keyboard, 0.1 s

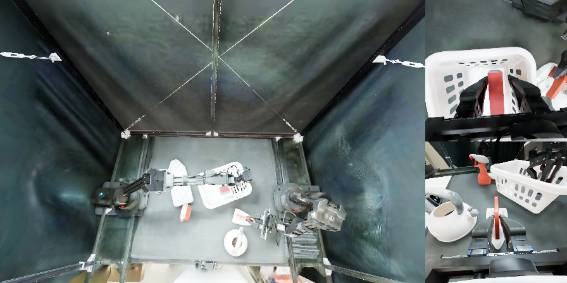R 213 1089 69, -92 28 28, 29 1 96, 10. L 164 1070 243, 43 90 9, 32 -6 -95, 47. Camera 1146, 2 90 44, 100 -2 0

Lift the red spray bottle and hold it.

R> w1 x10 L> a1 r16 s1
